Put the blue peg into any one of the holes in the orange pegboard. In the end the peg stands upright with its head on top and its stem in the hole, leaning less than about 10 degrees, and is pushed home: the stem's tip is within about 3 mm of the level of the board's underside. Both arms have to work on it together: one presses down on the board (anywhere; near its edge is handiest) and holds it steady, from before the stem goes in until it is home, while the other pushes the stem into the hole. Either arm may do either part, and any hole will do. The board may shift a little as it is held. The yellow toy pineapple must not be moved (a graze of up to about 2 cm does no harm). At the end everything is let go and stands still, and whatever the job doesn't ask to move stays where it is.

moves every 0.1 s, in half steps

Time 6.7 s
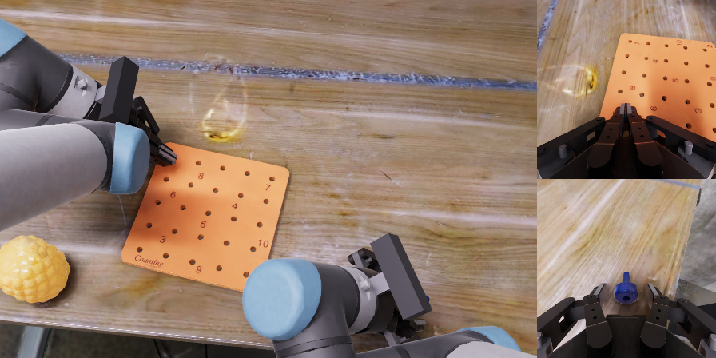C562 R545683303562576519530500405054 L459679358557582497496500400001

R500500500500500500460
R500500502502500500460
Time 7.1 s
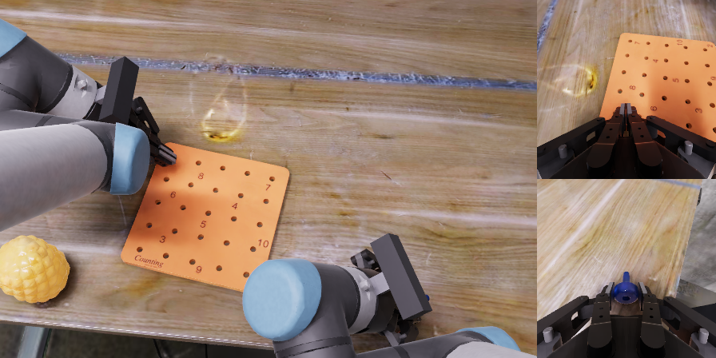C562 R545683303562576519530500405032 L459679358557582497496500400001

R500500498500500500469
R500500500500500500469
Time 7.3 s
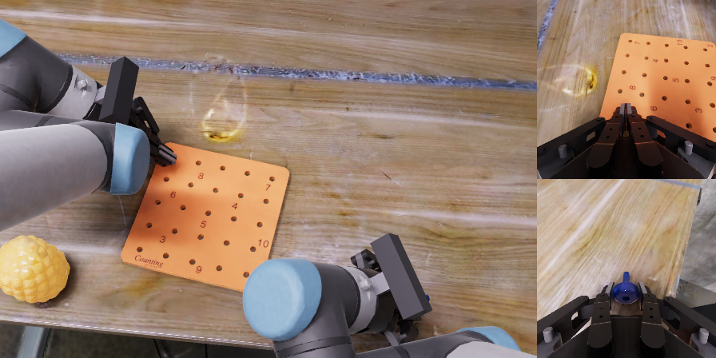C562 R545683303562576519530500405032 L459679358557582497496500400001

hold
hold
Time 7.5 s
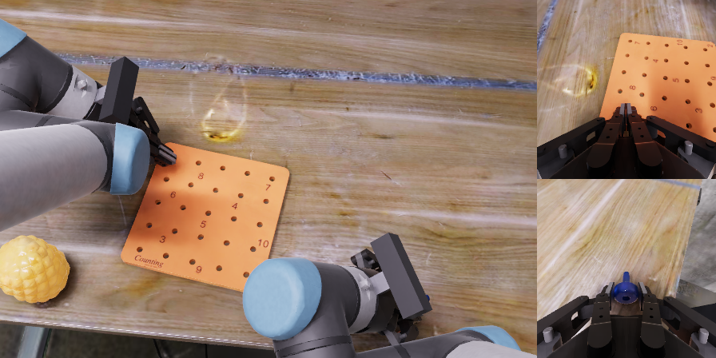C562 R545683303562576519530500405032 L459679358558582497496500400001

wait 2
R500494500 L498502500
R500488498 L498502498
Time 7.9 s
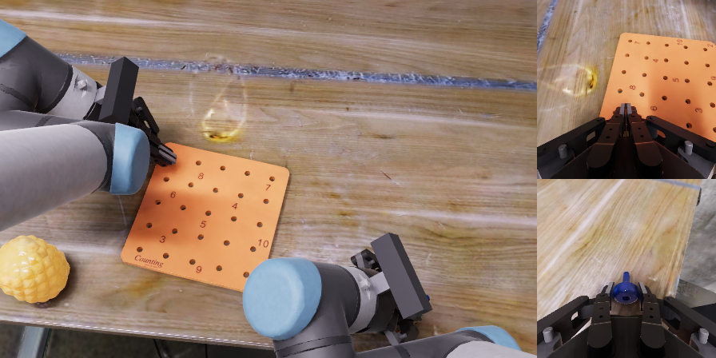C562 R545682303562576519530500405032 L459679358557582497496500400001

R500476500 L498504498
R500470500 L500504498
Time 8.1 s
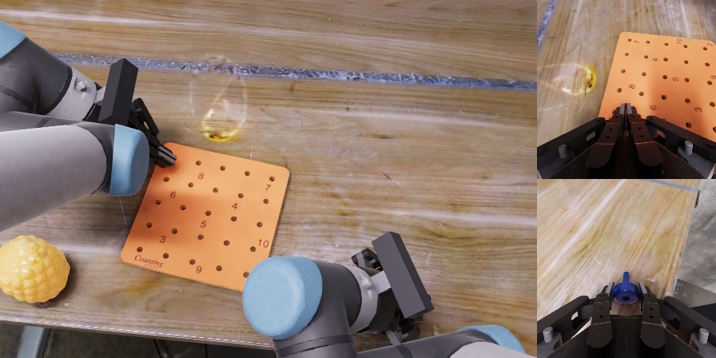C562 R545681303562576519530499405032 L459680357557582497496500400001

R498466502 L500504500
R498468502 L500504500
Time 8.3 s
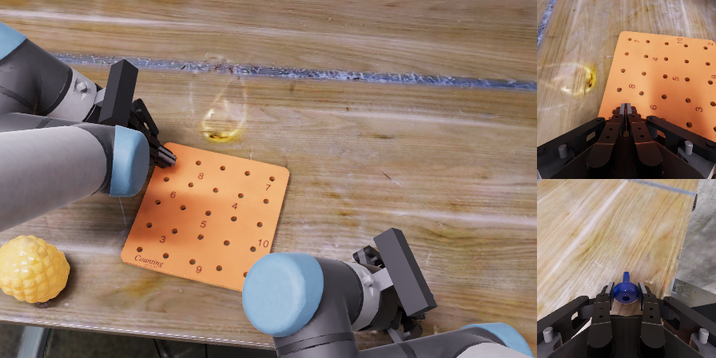C562 R545678303562576519530499405032 L459680357557582497496500400001

R498476504
R500478502 L500504500
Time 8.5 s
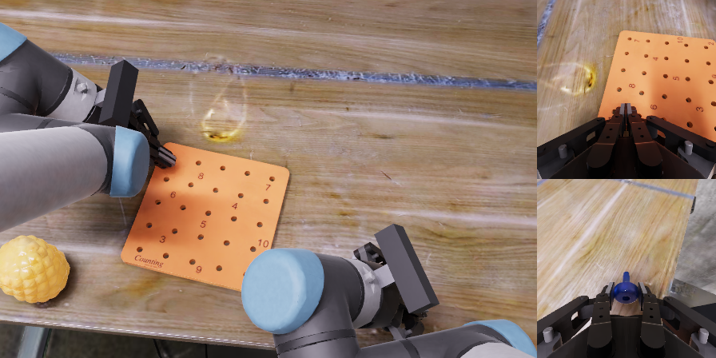C562 R545676303562576519530499405032 L459680357558582497496500400001

R500478502
R498476502
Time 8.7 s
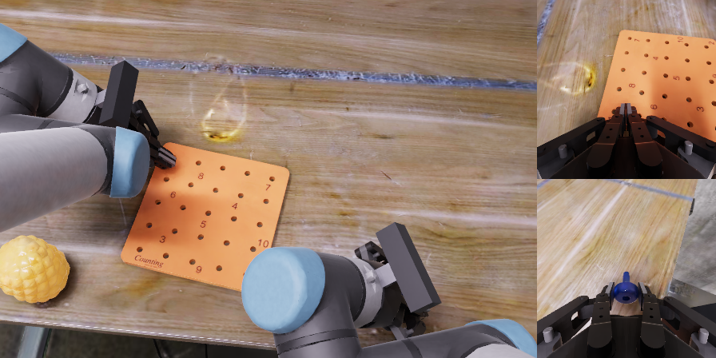C562 R545674303562576519530499405032 L459681357557582497496500400001

R498482504 L500502500
R498484504
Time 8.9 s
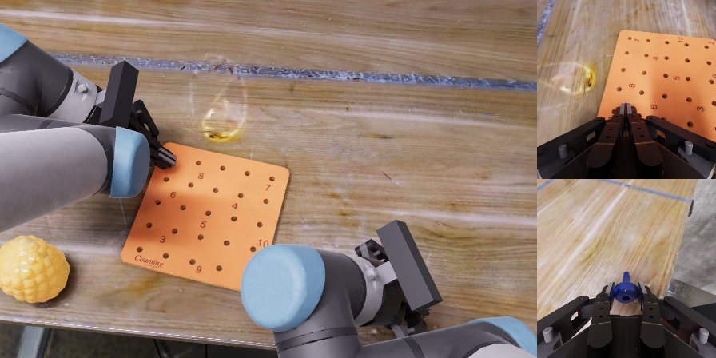C562 R545673303562576519530499405032 L459681357558582497496500400001

R500482504
R500482502 L500502500
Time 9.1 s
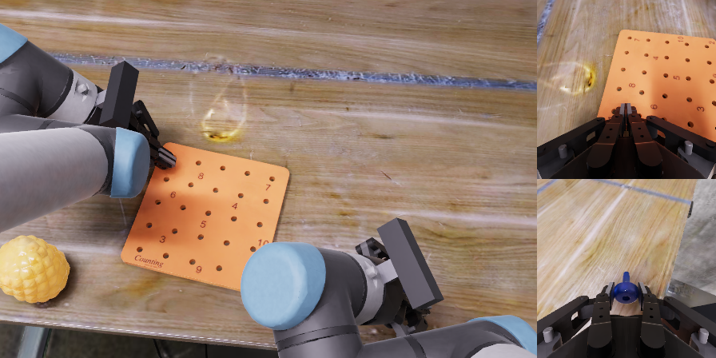C562 R545672303562576519530499405032 L459681357558582497496500400001

R500482502
R498486502
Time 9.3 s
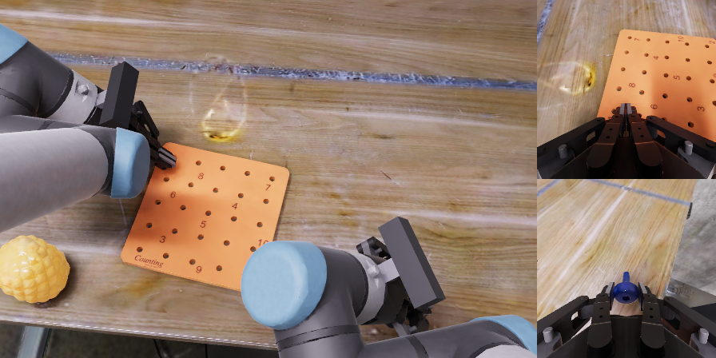C562 R545671303562576519530499405032 L459681357558582497496500400001

R498486504 L500502500
R498488504
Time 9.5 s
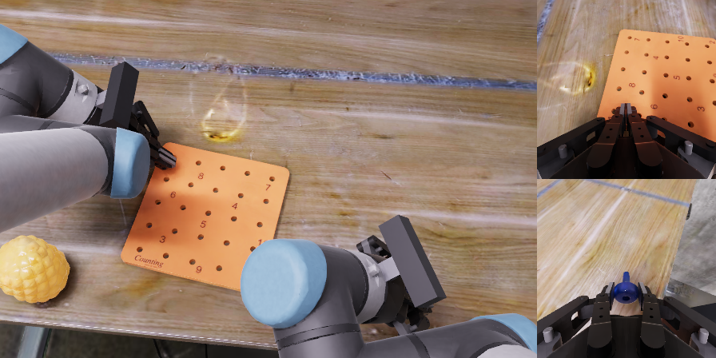C562 R545670303562576519530499405032 L459681357558582497496500400001

R498486504
R500486502
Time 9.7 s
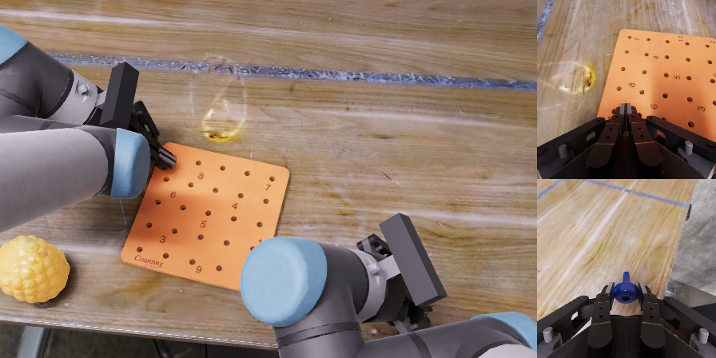C562 R545669303562576519530499405032 L459681357558582497496500400001

R500488502 L500502500
R498490502
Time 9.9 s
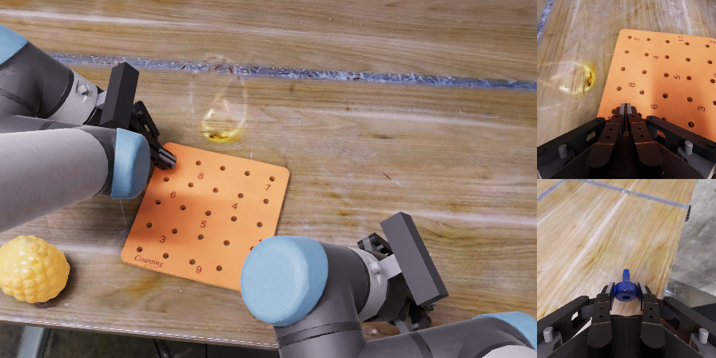C562 R545668303562576519530499405031 L459681357558582497496500400001

R498492502
R498490502
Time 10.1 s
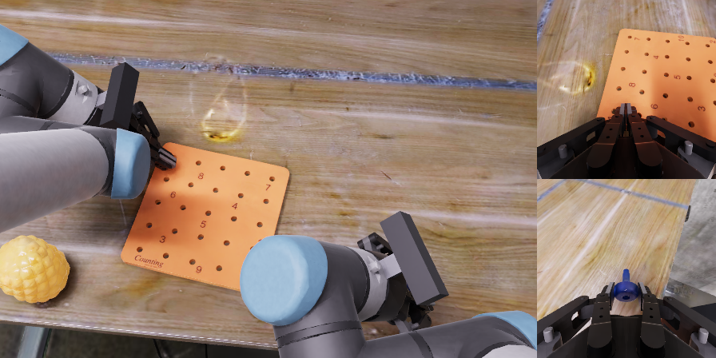C562 R545668303562576519530499405031 L459682357558582497496500400001

R500490502
R500490504 L500502500
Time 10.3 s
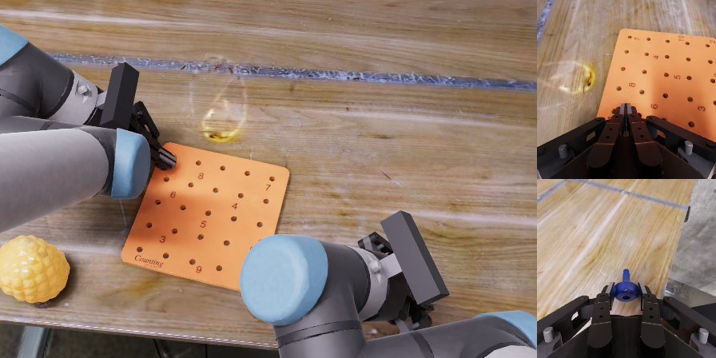C562 R545668303562576519530499405031 L459682357558582497496500400001

R498492504
R498492502
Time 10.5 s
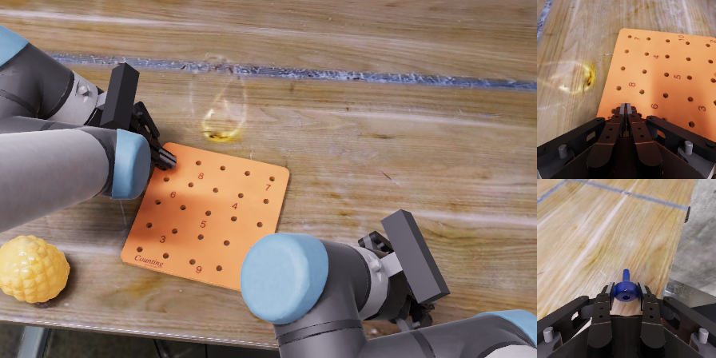C562 R545667303562576519530499405031 L459682357558582497496500400001

R498490502 L500502500
R500490502
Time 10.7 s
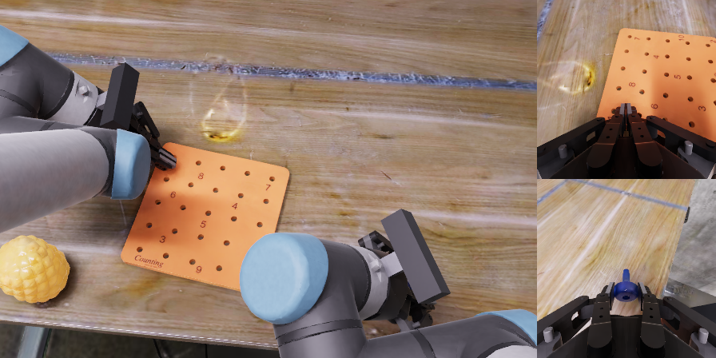C562 R545667303562576519530499405031 L459682357558582497496500400001

R500490502
R500490502 L500502500
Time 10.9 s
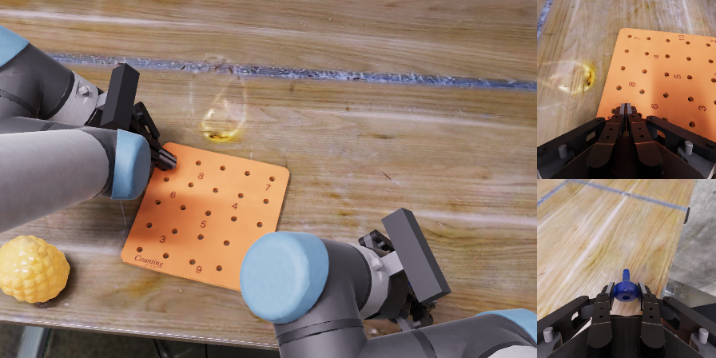C562 R545666303562576519530499405031 L459682357558582497496500400001

R498492502
R498494502
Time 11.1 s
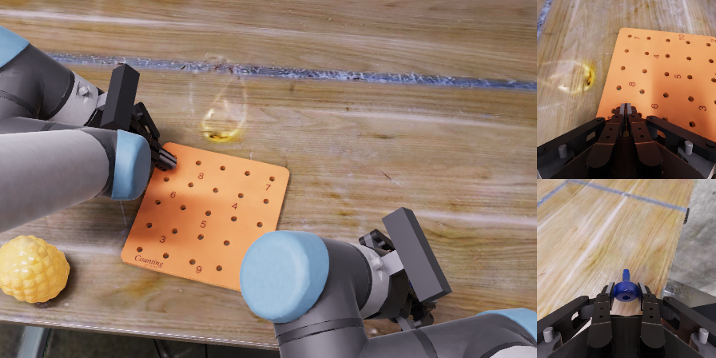C562 R545666303562576519530499405031 L459682357558582497496500400001

R498496502
hold
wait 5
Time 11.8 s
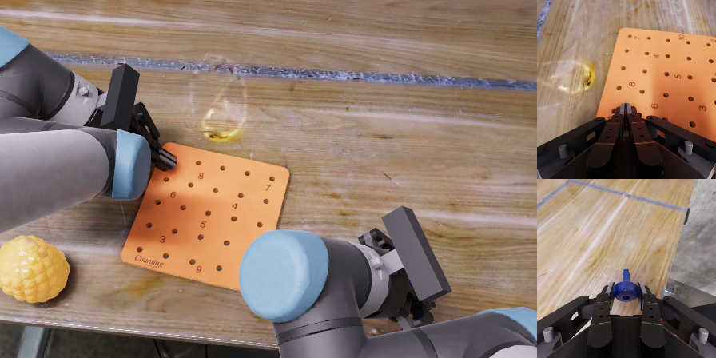C562 R545665303561577519530500405031 L459682357558582497496500400001

R496502504502502504490
R487510511507508511490
R470520525514516521490
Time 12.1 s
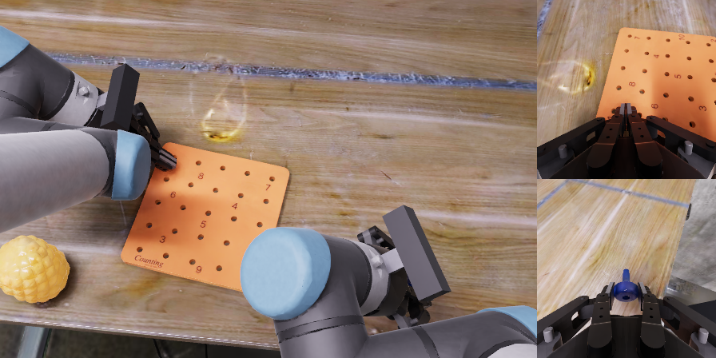C562 R544666304559578520527504404031 L459682357558582497496500400001

R451528537521524532490
R435534551527530544490
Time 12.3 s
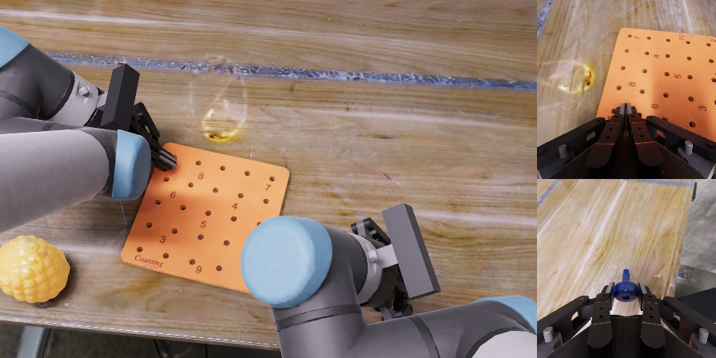C562 R539669308552583521519513403031 L459682357558582497496500400001

R422536560528536553490
R411536571528542559490
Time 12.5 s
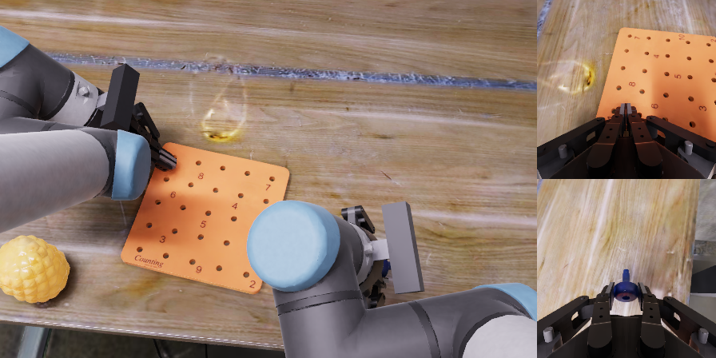C562 R531672314540589524505524403031 L459682357558582497496500400001

R399530577527546564490
R392524581525548568490
